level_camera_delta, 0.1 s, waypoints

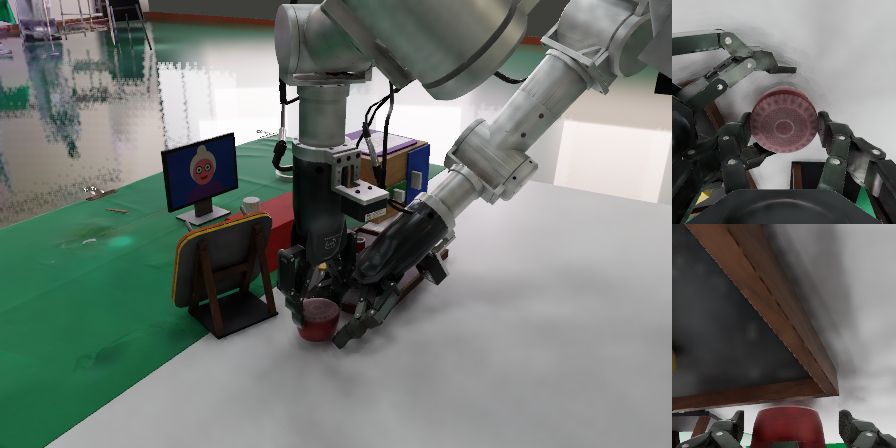R -25 485 735, -71 53 -46, 54 0 -84, 84. L -28 458 736, -4 100 4, -75 -1 -66, 63. Camera 501, 0 40 91, 100 0 0

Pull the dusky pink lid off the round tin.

R496501501500502500501 L500501500500500500459
